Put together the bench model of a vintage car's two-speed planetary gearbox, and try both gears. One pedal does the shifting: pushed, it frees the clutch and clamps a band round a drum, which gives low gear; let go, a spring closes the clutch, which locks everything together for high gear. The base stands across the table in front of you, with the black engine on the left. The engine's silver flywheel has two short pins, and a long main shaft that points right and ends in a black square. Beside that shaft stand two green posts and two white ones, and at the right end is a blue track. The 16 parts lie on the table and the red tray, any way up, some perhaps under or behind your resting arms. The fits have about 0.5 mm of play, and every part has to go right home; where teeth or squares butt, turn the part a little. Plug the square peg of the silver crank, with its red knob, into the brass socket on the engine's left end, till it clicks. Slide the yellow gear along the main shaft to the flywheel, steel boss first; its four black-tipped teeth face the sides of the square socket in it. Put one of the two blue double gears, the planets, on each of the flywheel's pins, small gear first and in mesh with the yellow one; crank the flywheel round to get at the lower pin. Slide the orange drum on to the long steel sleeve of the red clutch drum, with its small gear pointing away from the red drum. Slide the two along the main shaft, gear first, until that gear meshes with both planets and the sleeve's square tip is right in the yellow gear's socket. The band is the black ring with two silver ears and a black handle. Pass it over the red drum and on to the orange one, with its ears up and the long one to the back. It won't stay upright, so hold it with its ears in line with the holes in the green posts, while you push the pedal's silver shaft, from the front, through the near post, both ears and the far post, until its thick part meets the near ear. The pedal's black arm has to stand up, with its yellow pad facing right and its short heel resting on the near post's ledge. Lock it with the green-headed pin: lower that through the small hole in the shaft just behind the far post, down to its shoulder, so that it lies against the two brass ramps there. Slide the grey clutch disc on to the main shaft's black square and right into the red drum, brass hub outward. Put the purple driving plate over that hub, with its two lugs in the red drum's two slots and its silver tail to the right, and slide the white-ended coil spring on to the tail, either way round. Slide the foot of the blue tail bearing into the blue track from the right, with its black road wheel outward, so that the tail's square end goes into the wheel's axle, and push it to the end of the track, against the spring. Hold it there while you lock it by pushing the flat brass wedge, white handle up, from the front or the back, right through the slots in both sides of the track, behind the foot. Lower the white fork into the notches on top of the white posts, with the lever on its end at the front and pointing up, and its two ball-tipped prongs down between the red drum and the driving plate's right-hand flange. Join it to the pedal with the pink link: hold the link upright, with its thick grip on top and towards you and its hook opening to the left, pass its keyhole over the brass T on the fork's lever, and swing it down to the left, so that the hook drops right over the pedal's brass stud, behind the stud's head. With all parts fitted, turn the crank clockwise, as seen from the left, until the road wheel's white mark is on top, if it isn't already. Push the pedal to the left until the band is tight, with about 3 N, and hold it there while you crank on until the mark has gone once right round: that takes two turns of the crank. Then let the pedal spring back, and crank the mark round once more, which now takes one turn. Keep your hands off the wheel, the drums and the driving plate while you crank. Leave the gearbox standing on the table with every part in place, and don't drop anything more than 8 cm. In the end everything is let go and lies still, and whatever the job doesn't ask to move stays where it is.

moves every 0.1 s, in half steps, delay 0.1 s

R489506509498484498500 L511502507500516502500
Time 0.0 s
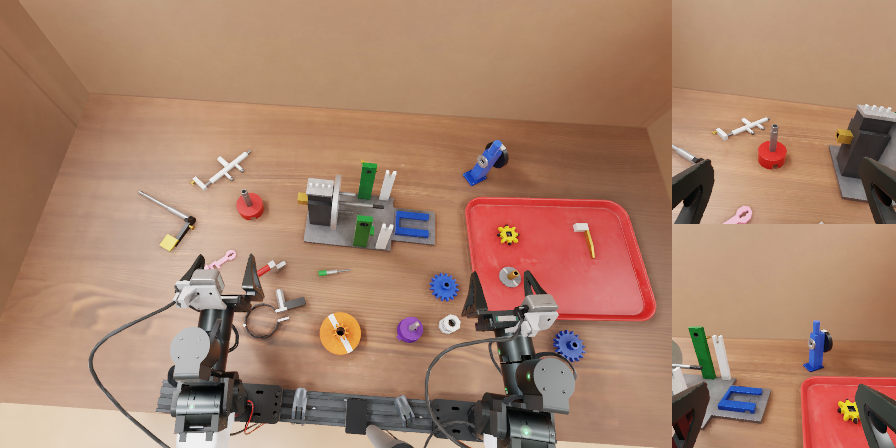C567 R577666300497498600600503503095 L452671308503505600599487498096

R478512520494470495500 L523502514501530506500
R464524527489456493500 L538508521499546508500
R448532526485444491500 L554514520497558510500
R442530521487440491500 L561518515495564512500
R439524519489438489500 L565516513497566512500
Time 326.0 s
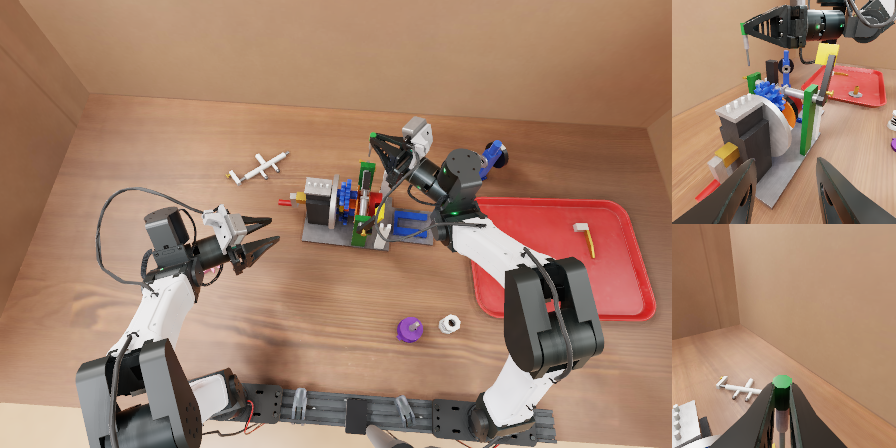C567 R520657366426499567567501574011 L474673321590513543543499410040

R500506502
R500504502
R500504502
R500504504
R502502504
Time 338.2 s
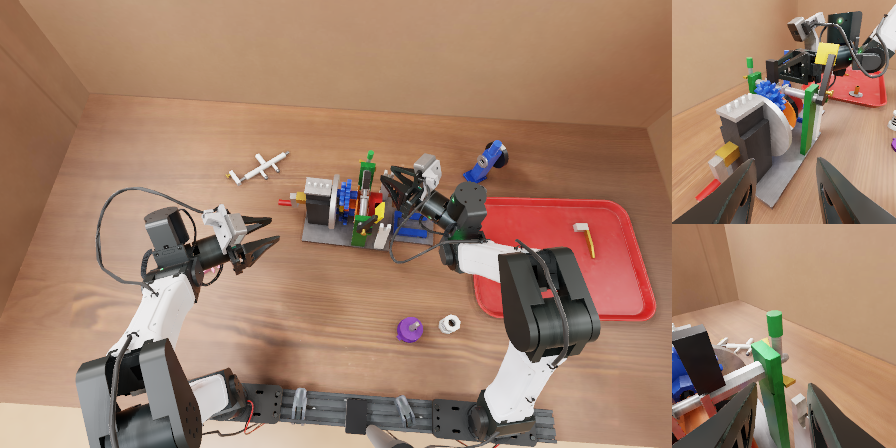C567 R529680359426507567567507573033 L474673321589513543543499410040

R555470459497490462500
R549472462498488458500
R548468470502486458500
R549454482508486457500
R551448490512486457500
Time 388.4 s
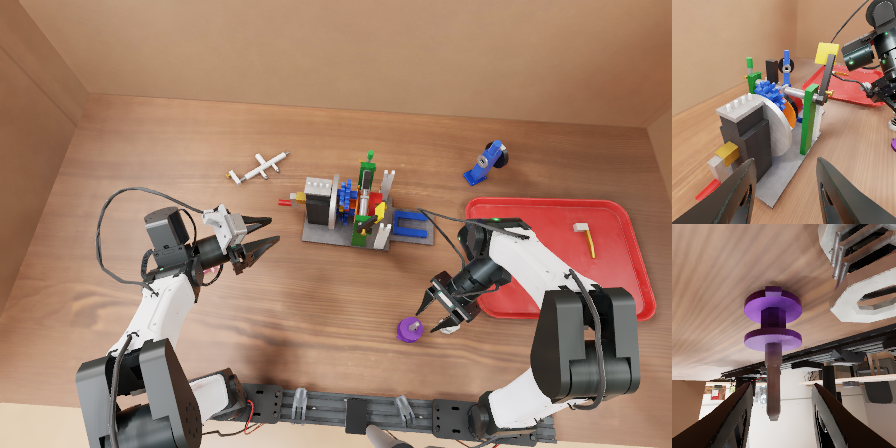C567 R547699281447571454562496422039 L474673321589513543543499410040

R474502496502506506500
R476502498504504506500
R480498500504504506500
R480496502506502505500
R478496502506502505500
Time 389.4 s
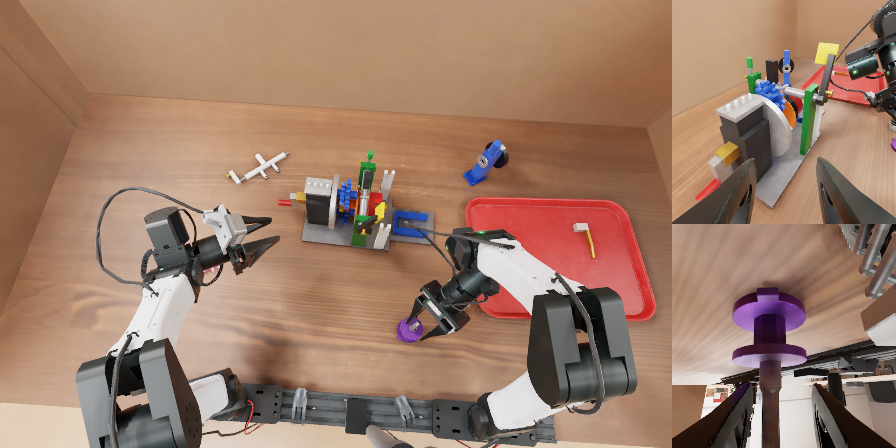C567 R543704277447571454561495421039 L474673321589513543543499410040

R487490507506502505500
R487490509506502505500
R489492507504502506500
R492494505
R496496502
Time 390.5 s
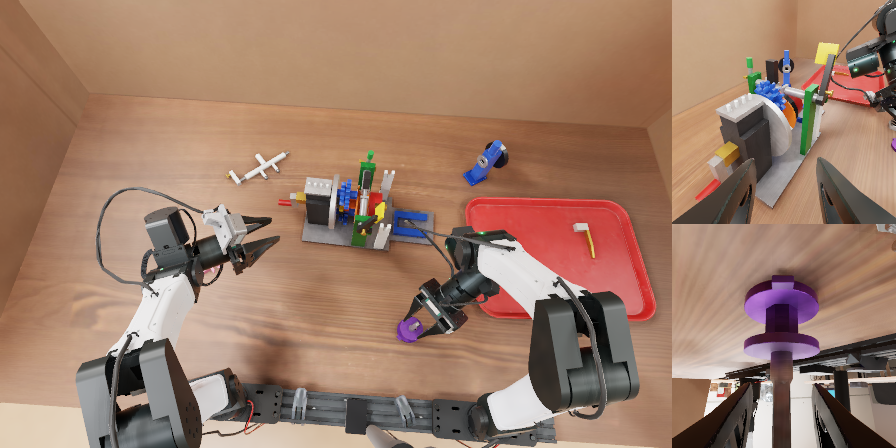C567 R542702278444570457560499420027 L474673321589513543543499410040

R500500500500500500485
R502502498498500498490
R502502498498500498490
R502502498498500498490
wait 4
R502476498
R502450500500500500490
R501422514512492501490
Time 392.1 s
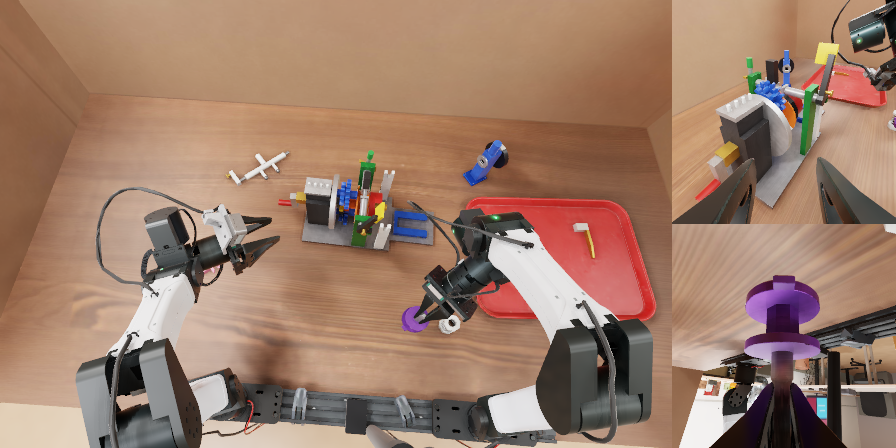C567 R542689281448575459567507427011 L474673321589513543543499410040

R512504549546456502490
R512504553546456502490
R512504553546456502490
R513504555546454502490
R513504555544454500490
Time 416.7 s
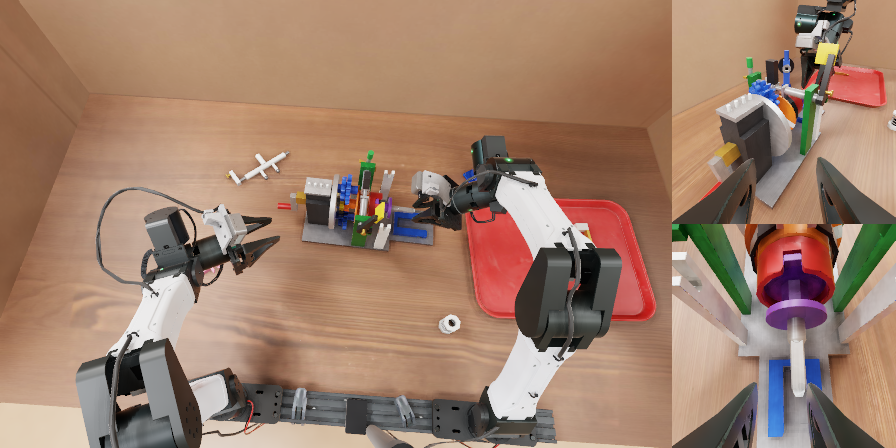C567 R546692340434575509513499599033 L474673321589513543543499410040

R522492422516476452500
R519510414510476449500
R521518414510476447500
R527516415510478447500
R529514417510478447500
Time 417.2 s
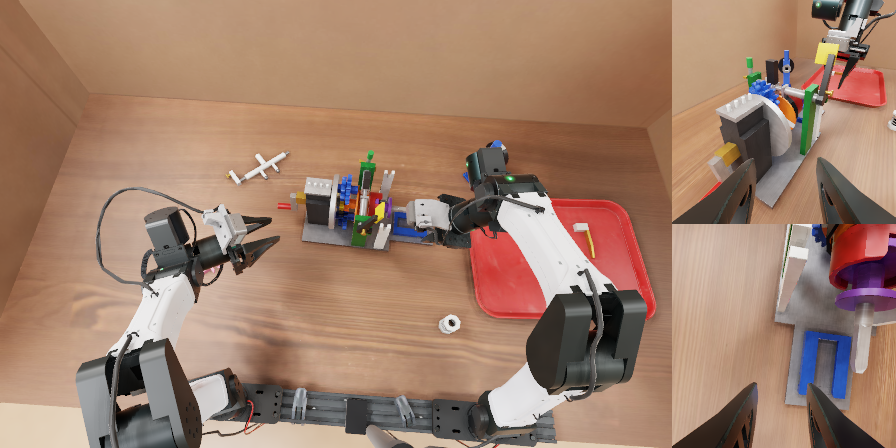C567 R549690328454588509499489599033 L474673321589513543543499410041

R530512421510478447530
R532514421510478447530
R532514421512480447514
R534512423512480447500
R534512425512480447500
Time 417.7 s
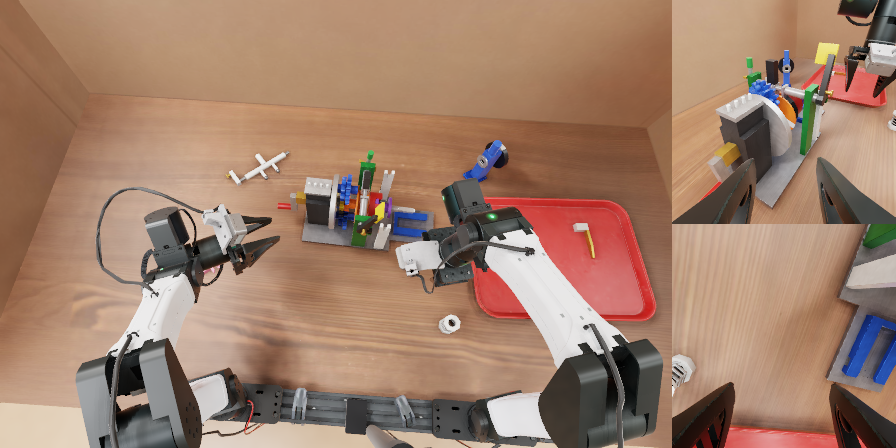C567 R552693309485598509478487597062 L474673321589513543543499410041

R536512427512482447500
R536512427511484445500
R538510427511486445500
R534506451509494459500
R535504457509496463500
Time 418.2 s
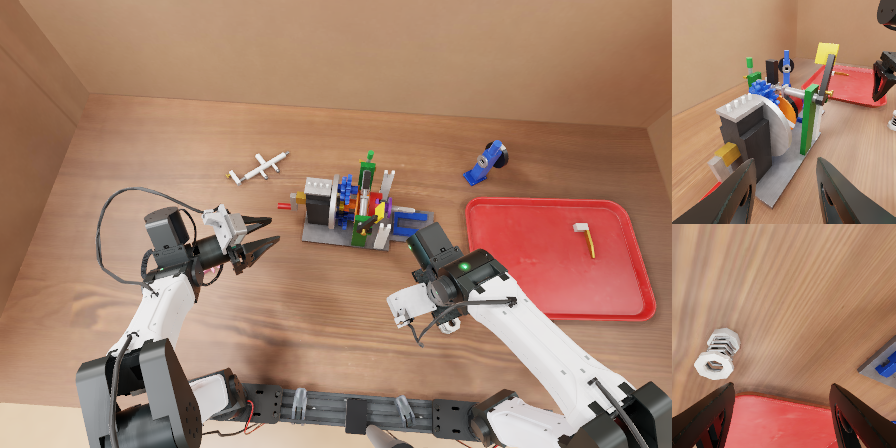C567 R554695294513598516459491591062 L474673321589513543543499410041

R533504459511496465500
R530506451509494465500
R528502470508498475500
R524500476508498477500
R522500476506498479500
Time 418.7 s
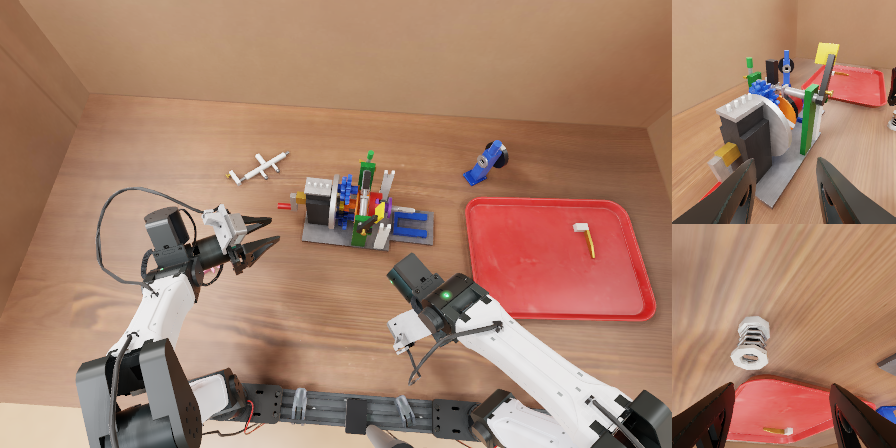C567 R557696287529594521453495588062 L474673321589513543543499410041

R522502472506496479500
R522502476506498481500
R520502476507498483500
R520502478505498484500
R520500478505498484500
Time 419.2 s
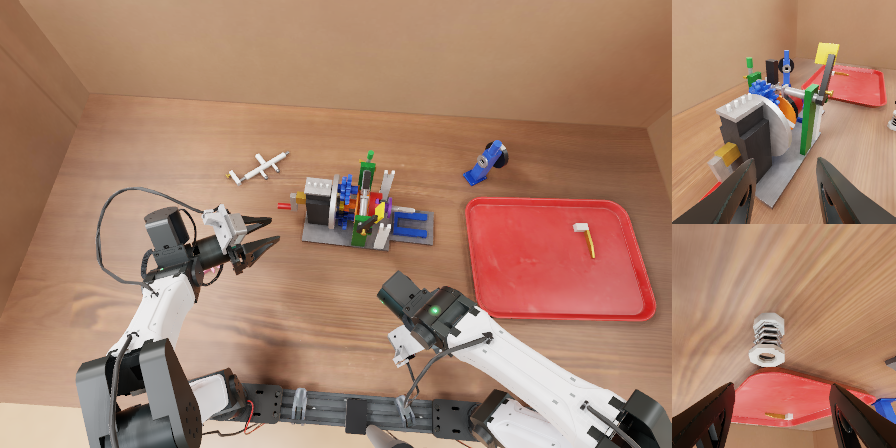C567 R558696283536590524449498586062 L474673321589513543543499410041

R519500482505498486500
R517500487505500490500
R517500493503500492500
R517500493501500492500
R515500493501500494500
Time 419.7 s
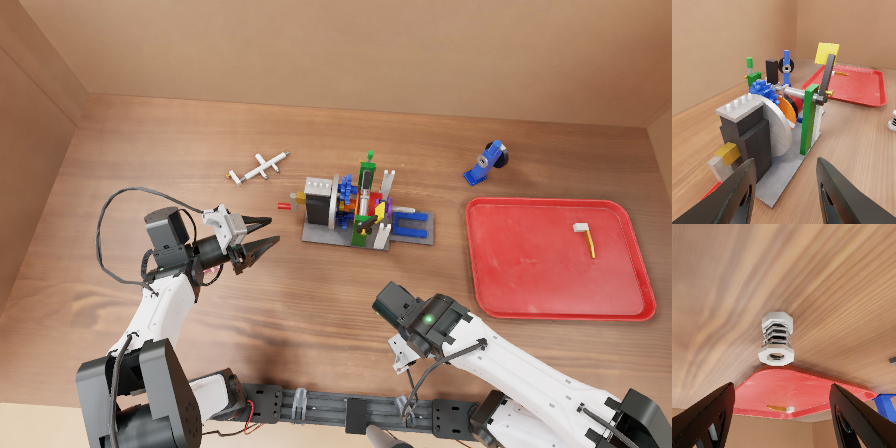C567 R558696281540588525448499586062 L474673321589513543543499410041

R515500493501500494500
R512498495
R508498497
hold
hold
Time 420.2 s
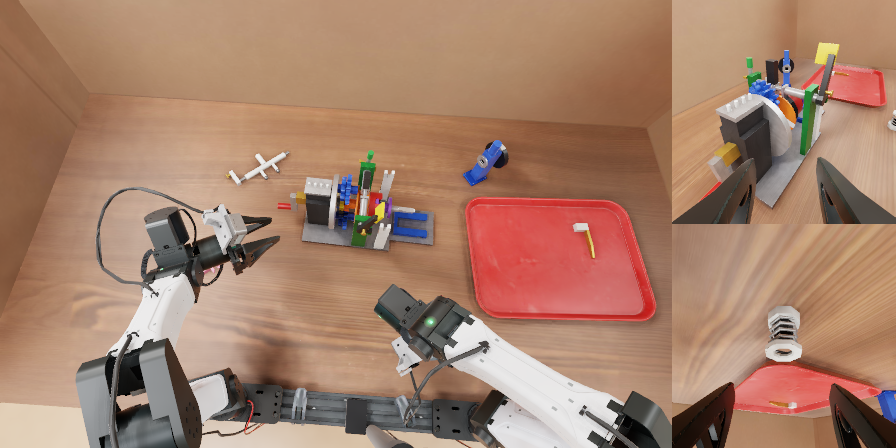C567 R560696281542587526449499586062 L474673321589513543543499410041

hold
hold
R509522507
R517538513
R519542514
R521538512498498496500
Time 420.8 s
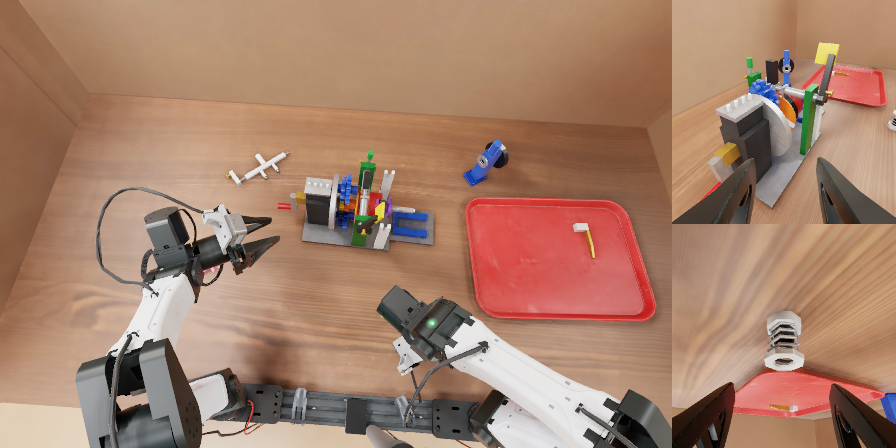C567 R562700281542587527449498586062 L474673321589513543543499410041

R517532513
R517530511496498496500
R515526509496498496500
R513524507496498496500
R508518505496496496500
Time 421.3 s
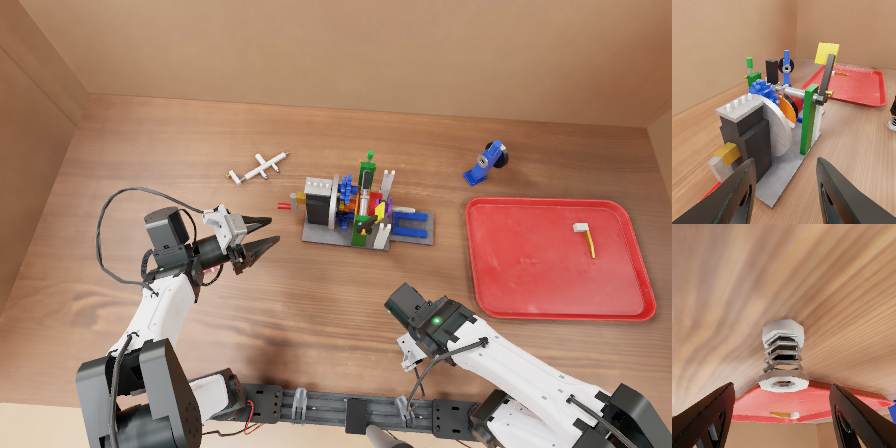C567 R565705283542587527450497586062 L474673321589513543543499410041

R509518507496498496500
R511518507
R511520507
R510516505
R506512505
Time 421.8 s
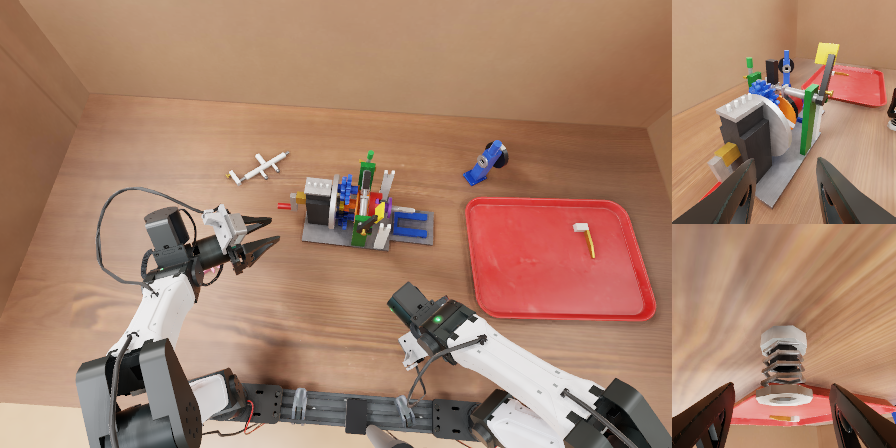C567 R566708284542587527450497586062 L474673321589513543543499410041

R504510504
R502508504
R504508504
R504508504
R502506502
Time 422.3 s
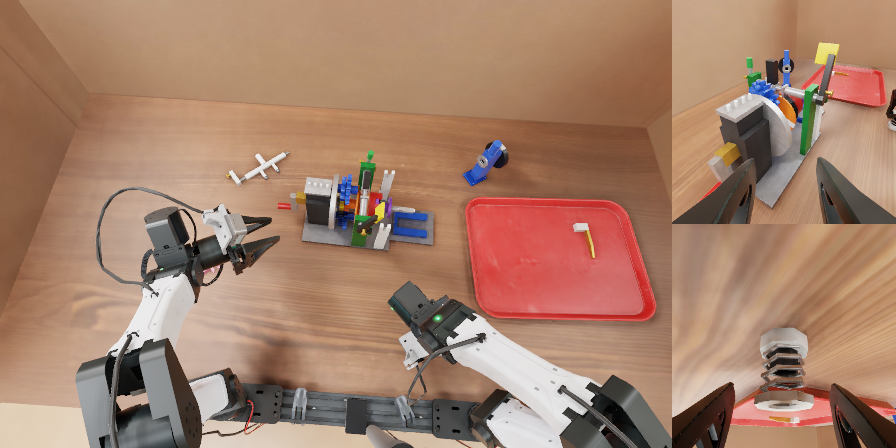C567 R566709284542587527449498586062 L474673321589513543543499410041

R502502502
hold
hold
R498500502500500500460
R498500500500500500460
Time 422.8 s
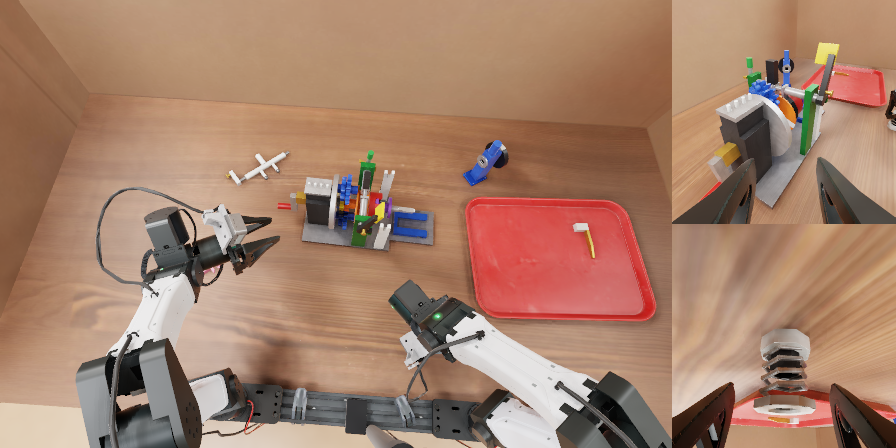C567 R567709284543587526449500586052 L474673321589513543543499410041

R498500500502500500476
R498500500502500500486
R498500500500500500486
R500500500500500500486
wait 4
R500472500
R502446498
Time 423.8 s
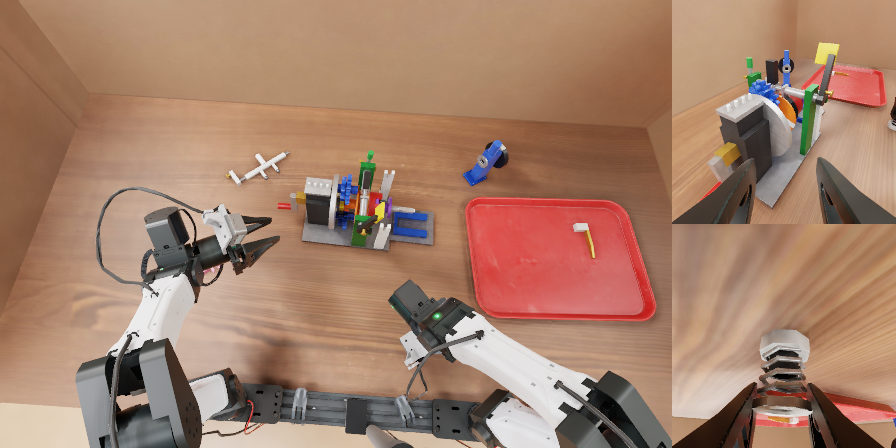C567 R567709284543586526449500586033 L474673321589513543543499410041

R496416518503502512490
R484398546510502527490
R481426560508502542490
R483462560502498548490
R481488556496494552490
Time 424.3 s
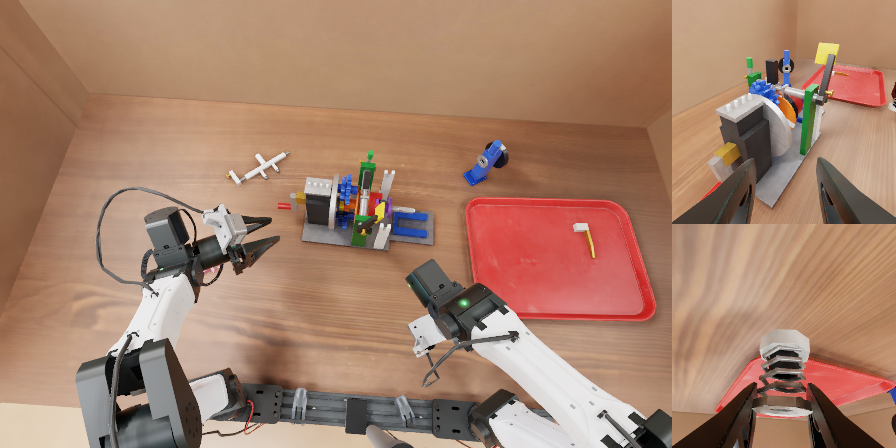C567 R569697289537590525454495589033 L474673321589513543543499410041

R475490558497492556490
R471488563499490560490
R467490563499490560490
R465492563499490562490
R463488565501490562490
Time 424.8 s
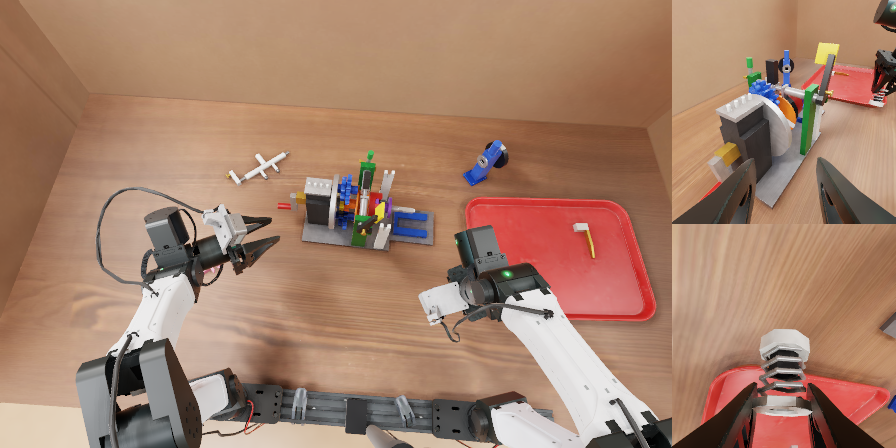C567 R570697299512597523461483591033 L474673321589513543543499410041

R464484569505490564490
R464480571507492564490
R464478571508494566490
R464476573508494566490
R466474575510494565490
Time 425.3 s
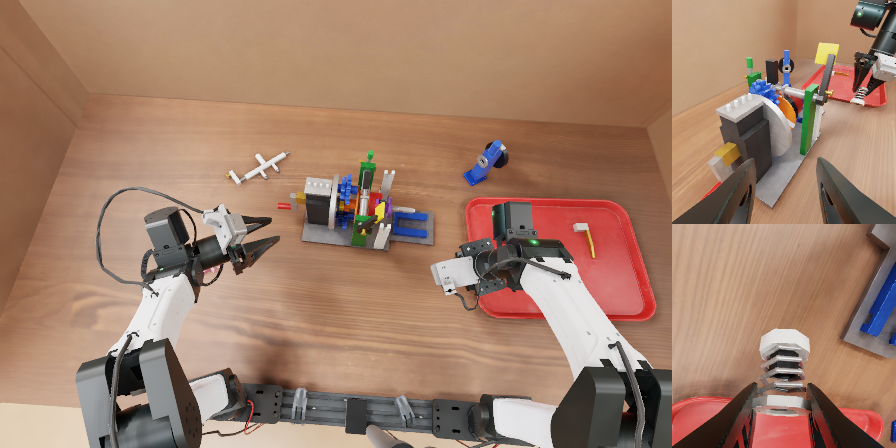C567 R569700312477595521473473592033 L474673321589513543543499410041

R468472577512496565490
R470468577512498565490
R470466577512498565490
R472464577512500565490
R474464576514500565490
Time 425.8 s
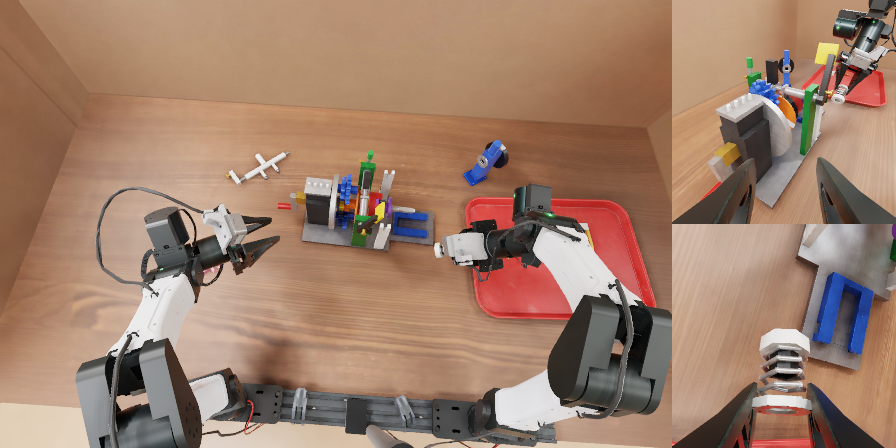C567 R567701324447582522487466593033 L474673321589513543543499410041

R478462576514502565490
R480460572513502563490
R483460556512500551490
R476458548512500543490
R473458542511500537490
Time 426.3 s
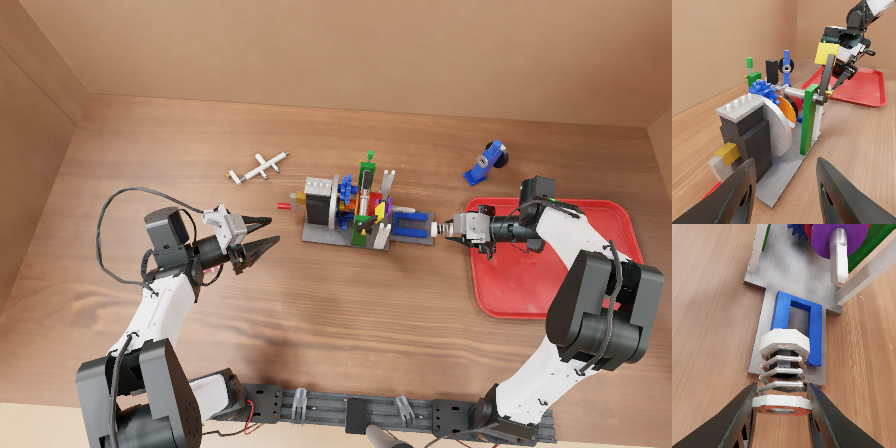C567 R565702335426562525501463593033 L474673321589513543543499410041

R475462540511500533490
R477466534507502532490
R482468526504502526490
R480468520504500520490
R475468518504500518490
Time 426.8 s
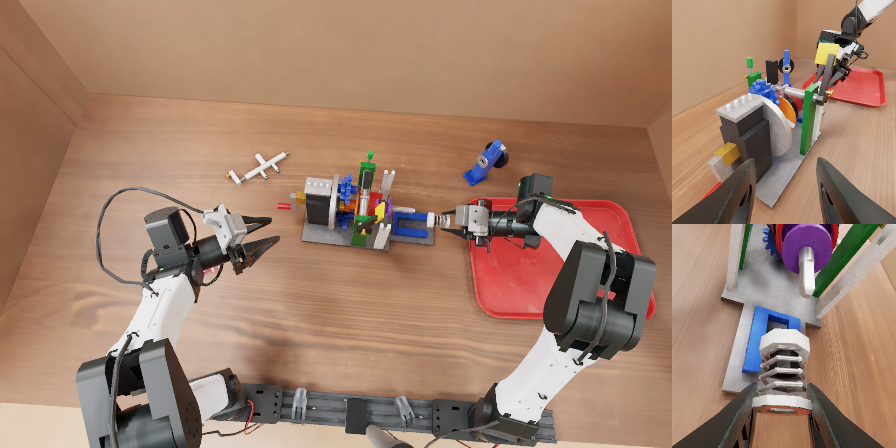C567 R563701340419552528506461592033 L474673321589513543543499410041

R471470518505498516490
R469472515503498514490
R475474510501498514490
R483474507501500514490
R486476505501500514490
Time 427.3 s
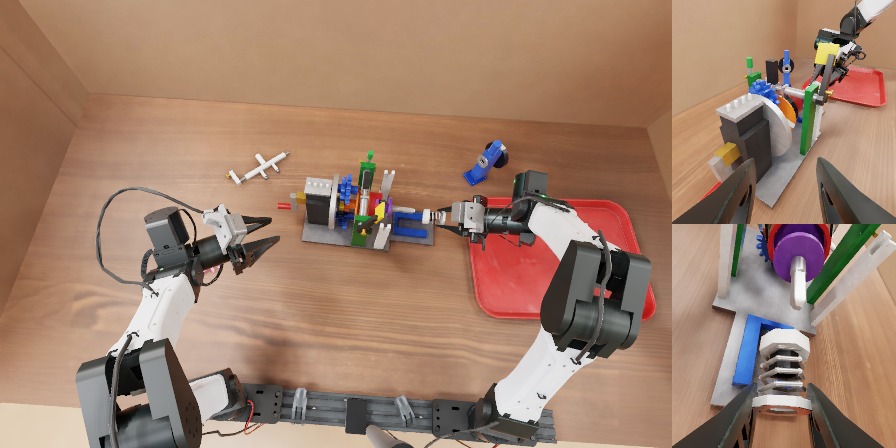C567 R561700342419551528507460592033 L474673321589513543543499410041

R486476505503498512490
R486476503503498512490
R486476503503498512490
R488478503503498512490
R492482503503498508490
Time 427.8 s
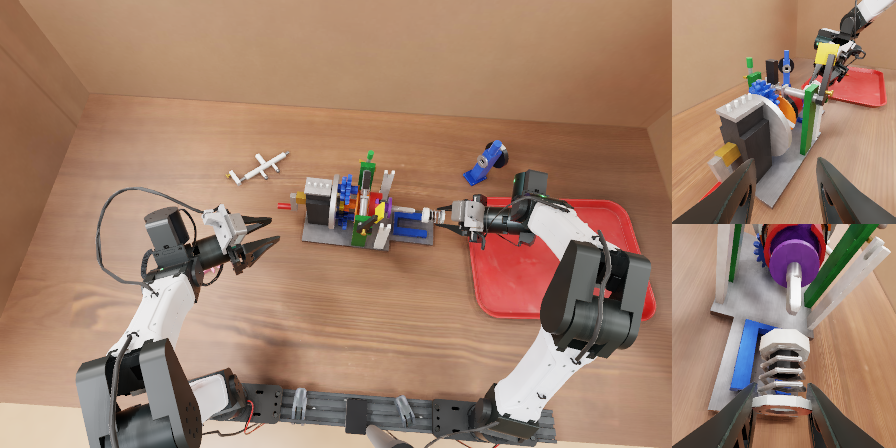C567 R560699342417548528508461592033 L474673321589513543543499410041

R496486504
R498490504
R501494506
R500496504
hold
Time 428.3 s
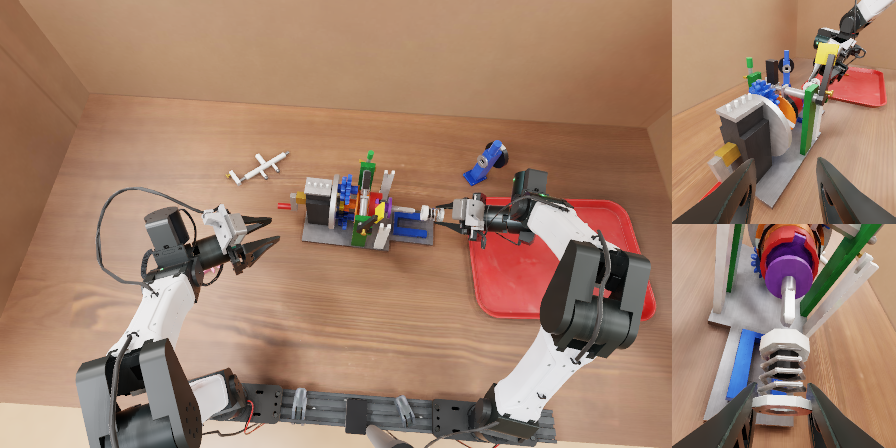C567 R559697342416545528509460591033 L474673321589513543543499410041

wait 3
R496500500
R492502501
R488502499
R486502499
R486502497
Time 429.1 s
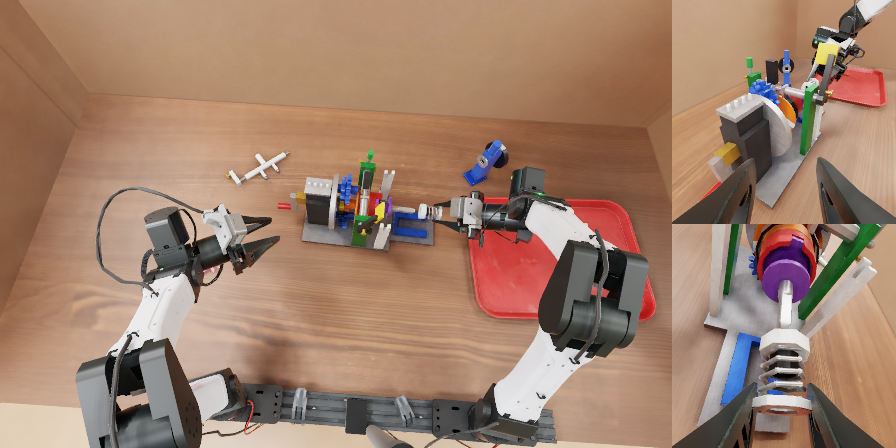C567 R557696343415545528508459591033 L474673321589513543543499410041

R485504493
R487506491
R487506487
R487506487
R483504487
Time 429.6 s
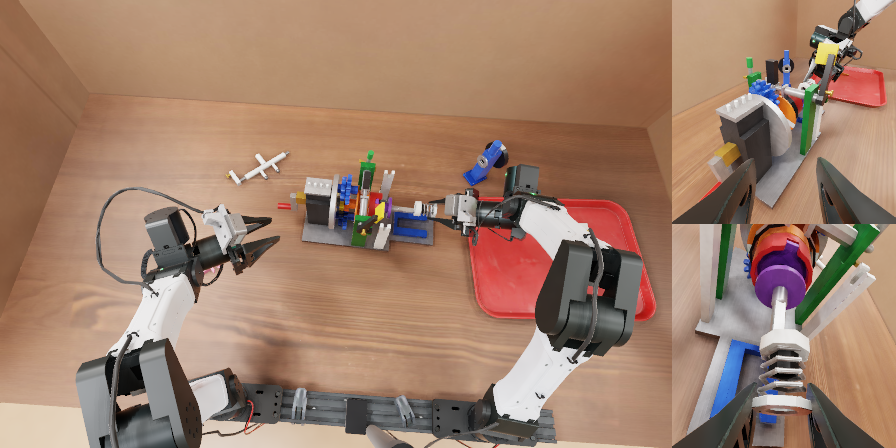C567 R555696345415545528509458591033 L474673321589513543543499410041

R477502486
R473502486
R477502486
R477502484
R475502484
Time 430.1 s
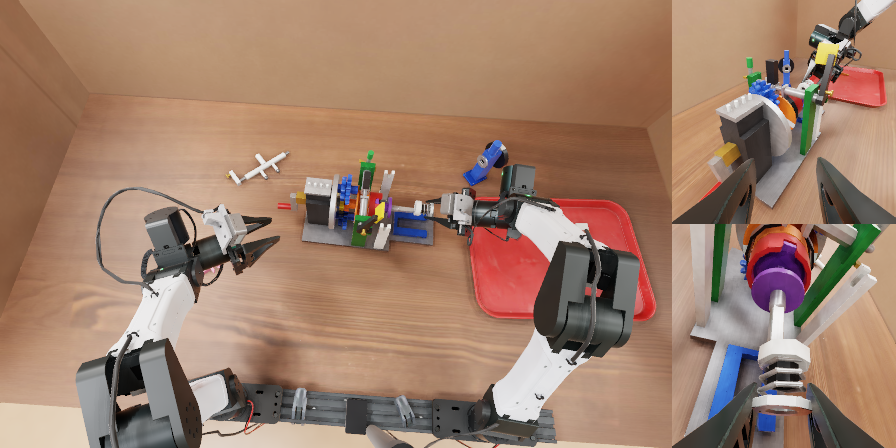C567 R553697345416545529510459591033 L474673321589513543543499410041

R475502484
R471502484
R469502485
R500500500500500500490
R500500500
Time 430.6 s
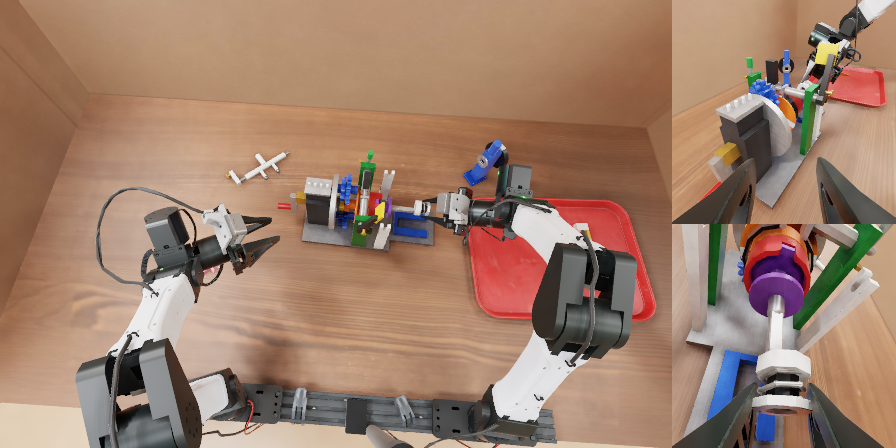C567 R551697346416545530510459591033 L474673321589513543543499410041

hold
R492498501
R490498499
R490500499
R492500497
R492500495
R491500493
R493500491
R493500489
R493500487
R493500485
R495500484
R495500482
R494502480
R494500480
R494500480
R495498482
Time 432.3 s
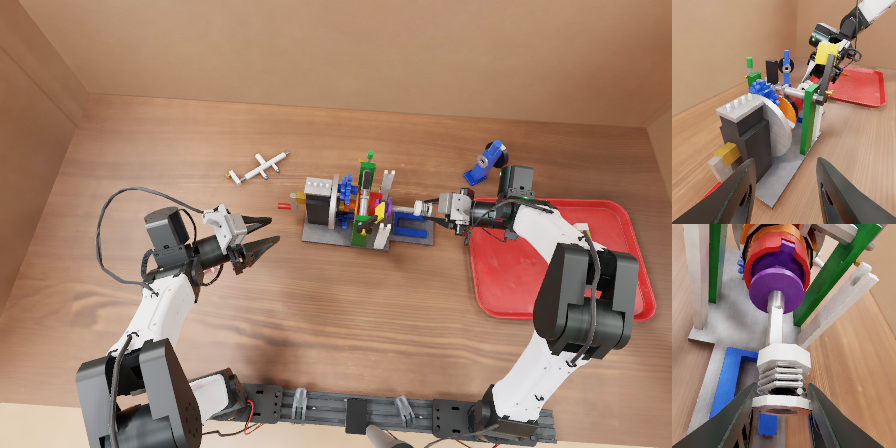C567 R552697345416545530511460591033 L474673321589513543543499410041

R495498482
R495498482
R495498482
R495498486
R493500491
R496500494
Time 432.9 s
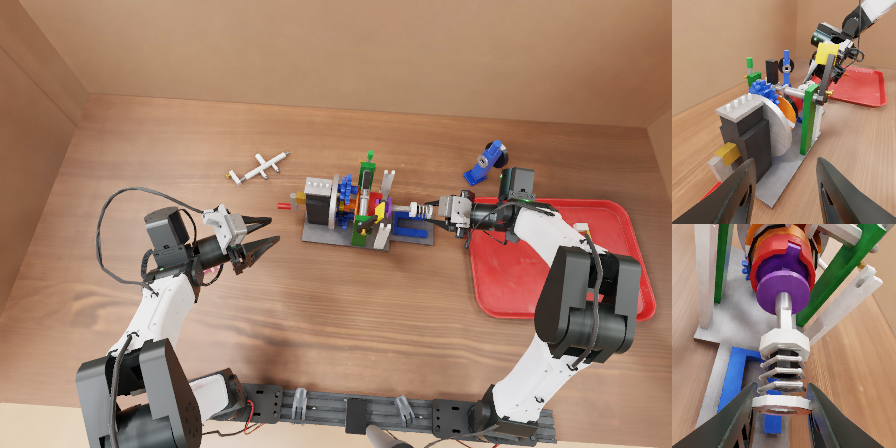C567 R552697343416546530510459591033 L474673321589513543543499410041

R504498500
R510498503
R510498503
R508498503
R506498501
R506498501
R504500502
R504500502
hold
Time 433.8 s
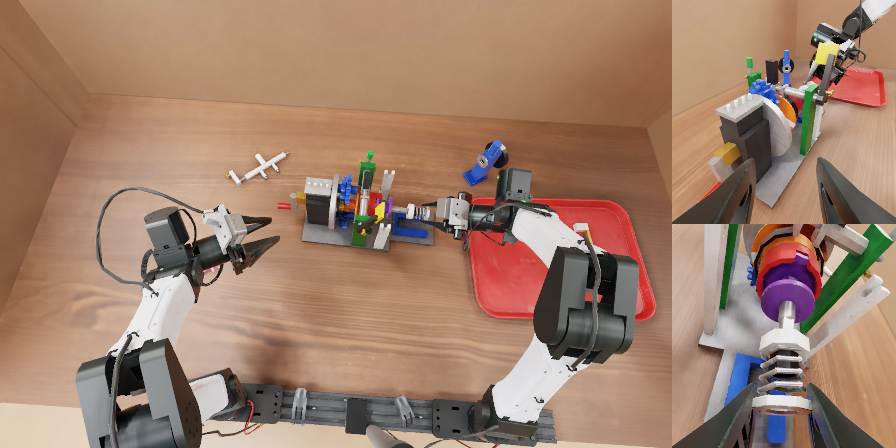C567 R551696343416545529509459591033 L474673321589513543543499410041

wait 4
R496502498
R490502497500498500490
R486502497
R484502497
R482502500
R478502498
R476502498
R478502496
R478502498
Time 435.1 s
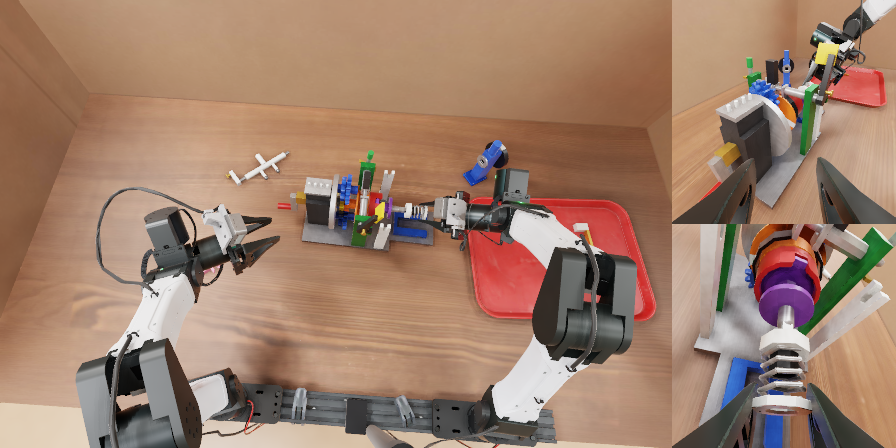C567 R550696343415544530509457590033 L474673321589513543543499410041

R478504498
R478504498
R478504498
R480504500
R478504500
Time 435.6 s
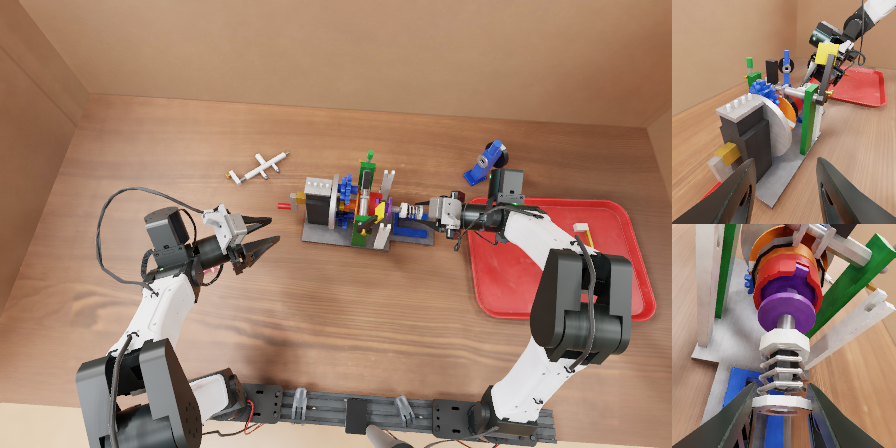C567 R547696343415544529509458590033 L474673321589513543543499410041

R478504500
R478504498
R480504498
R478502498
R476502498
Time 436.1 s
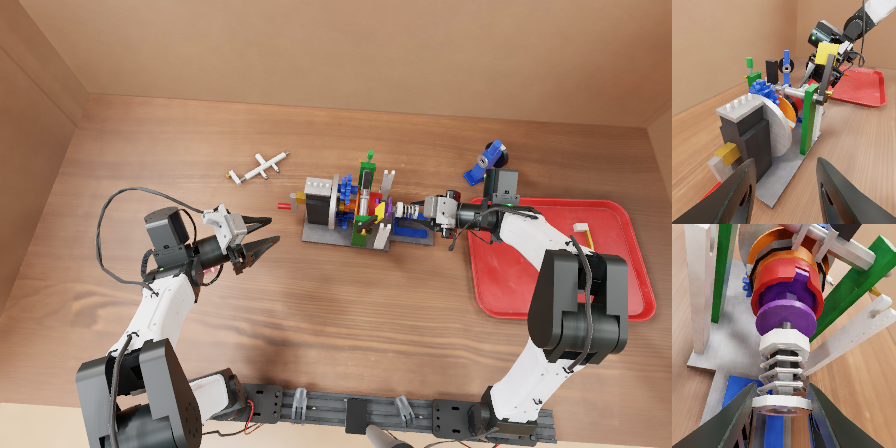C567 R545696344415544530509458590033 L474673321589513543543499410041

R476502498
R478502498
R478502498
R482502500
R486500503498502498490
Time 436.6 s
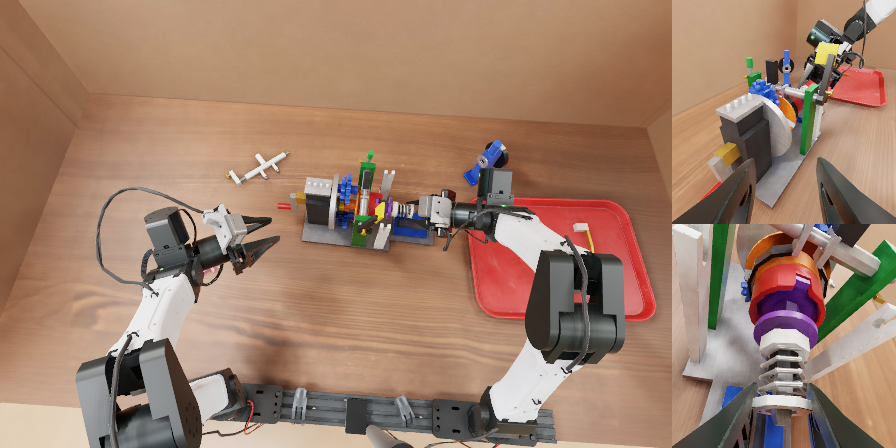C567 R542696344415544530509458590033 L474673321589513543543499410041

R488500503
R488500501
R490500501
R490500499
R490500499
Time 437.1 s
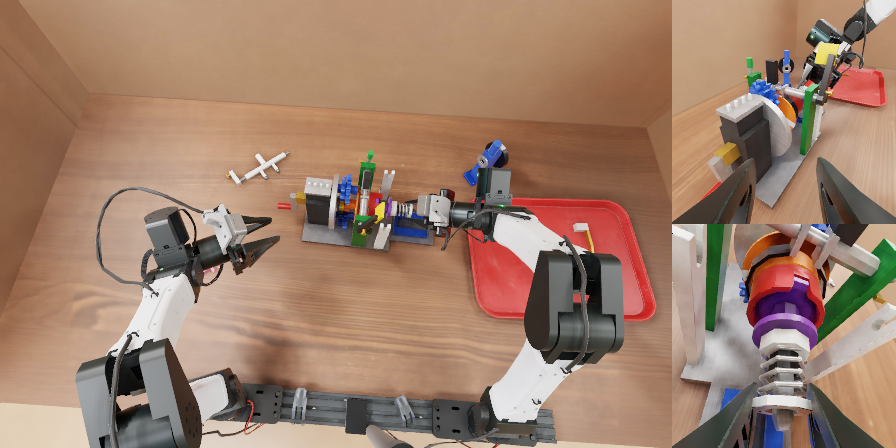C567 R541696344416545530510458590033 L474673321589513543543499410041

R490500499
R492500499
R494500499
R494500499
R494500499
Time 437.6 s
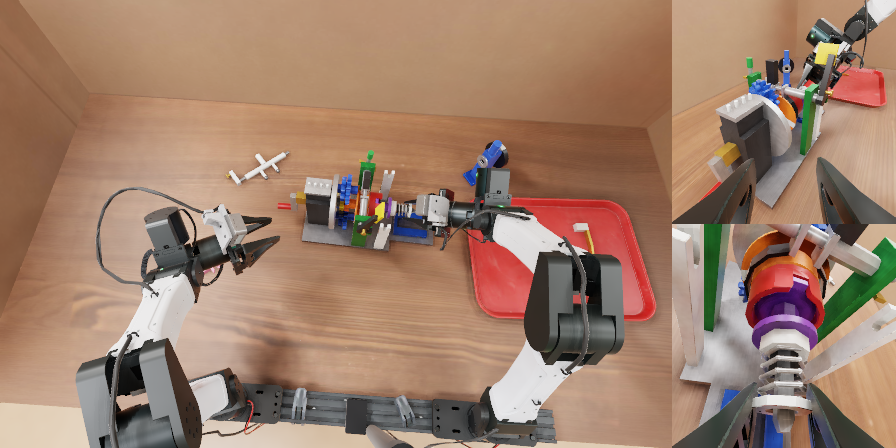C567 R541696344416546530510459590033 L474673321589513543543499410041

R494500499
R496500498
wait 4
R494500499
R492500499502498500490
R494500499502498500524
R496500496500498500524
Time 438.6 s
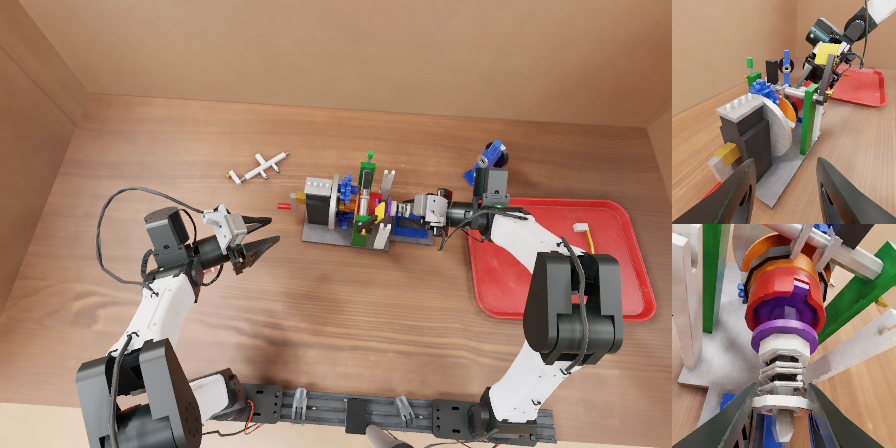C567 R540696345416546530510458590036 L474673321589513543543499410041

R500500496500498500516
R510500501
R514500503
R514500503
R510500501
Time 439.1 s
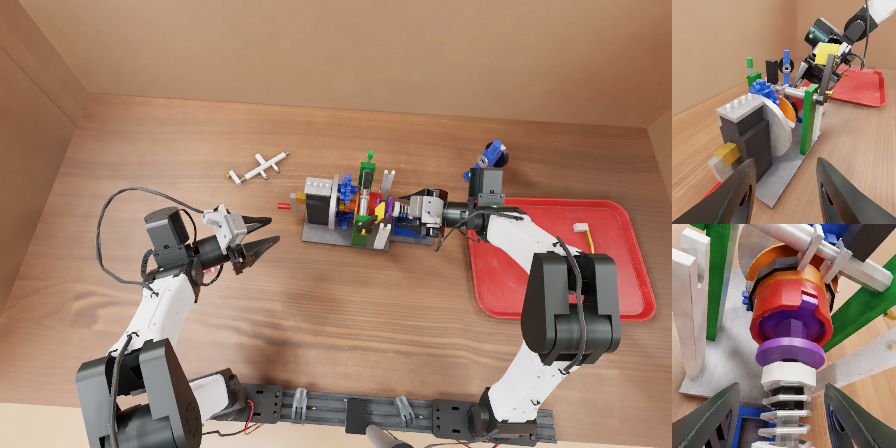C567 R538696344416545528508458590055 L474673321589513543543499410041

R510500503
R520494500
R528488496
R547474492
R561460489508500499500
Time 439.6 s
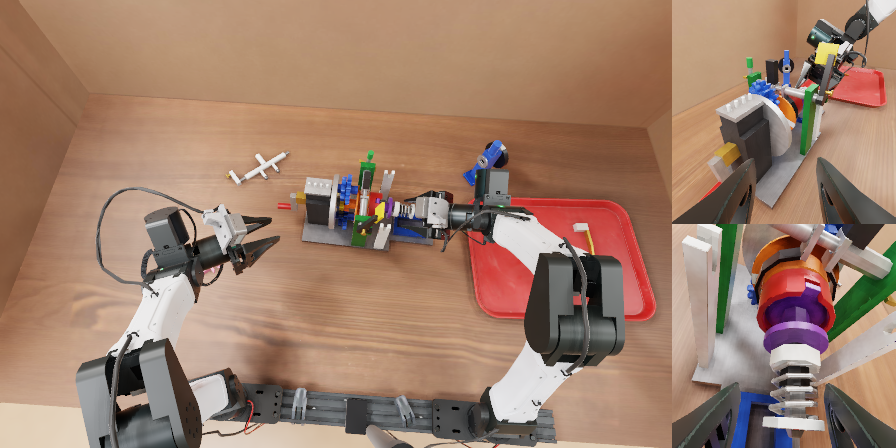C567 R542696342416547528509461592055 L474673321589513543543499410041

R544462500512500499500
R551466510512508497500
R563478509502516496500
R561486505498516496500
R569496506492524495500
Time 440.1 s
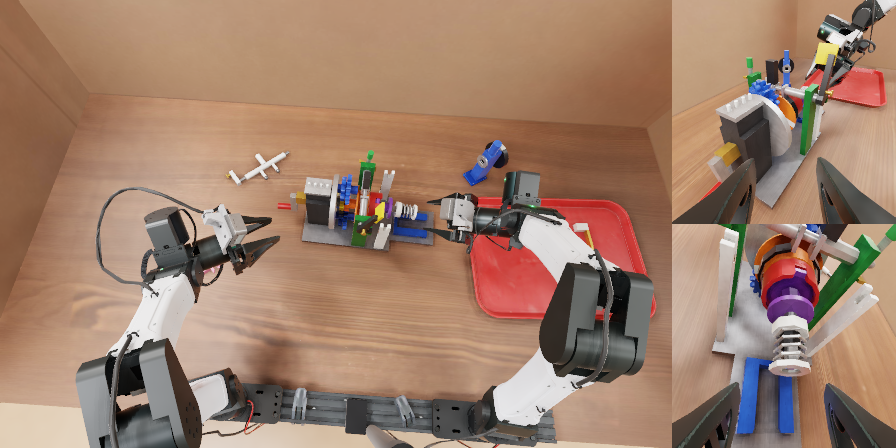C567 R554692339418547533515463592055 L474673321589513543543499410041

R573504504485528491500
R562508503485526491500
R568514500481530492500
R574520496475534492500
R564522495477530494500
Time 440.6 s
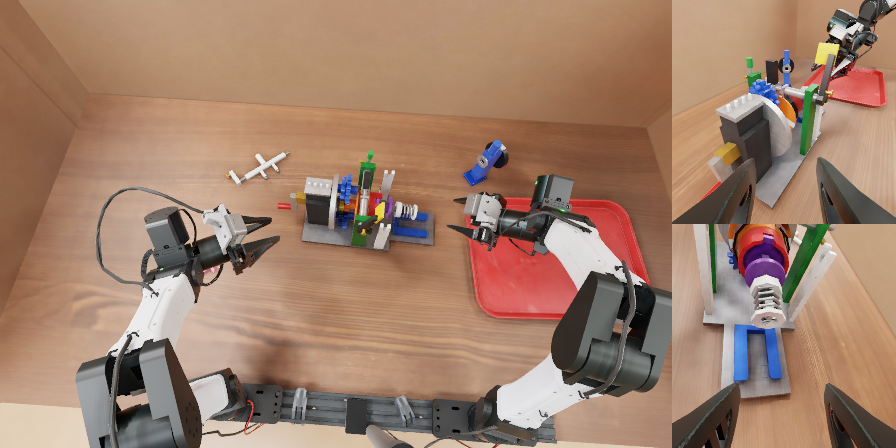C567 R566690340424550542526465590055 L474673321589513543543499410041

R570522494475532494500
R574524492473534492500
R564522495477530494500
R570518498477532492484
R578518495473536492484
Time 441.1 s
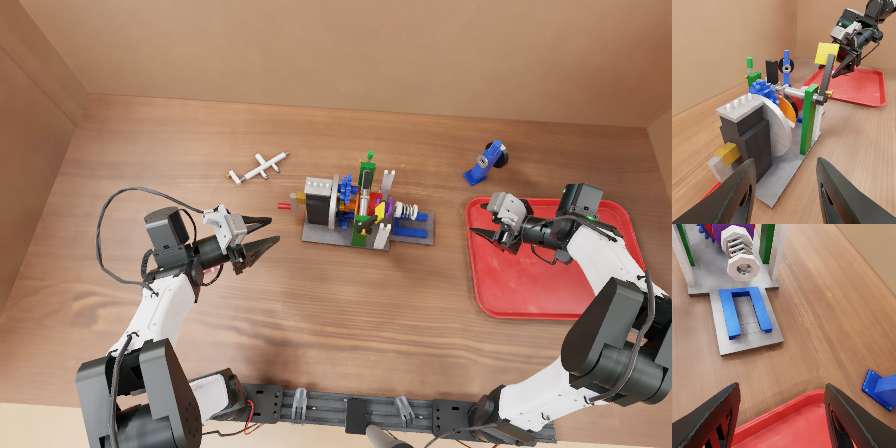C567 R581693338435558549545477586051 L474673321589513543543499410041

R568514500479532492492
R579508505481534490500
R585504507479536490500
R575502510483530489500
R581506509481532490500
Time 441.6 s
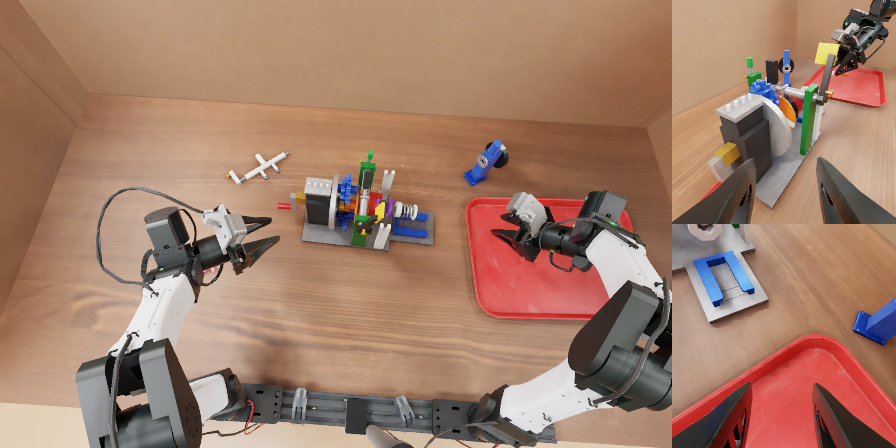C567 R594695336447567552561487578040 L474673321589513543543499410041

R587512505477536490500
R577512506481532492500
R583520505477534492500
R586526501473536494500
R577526504477532494500
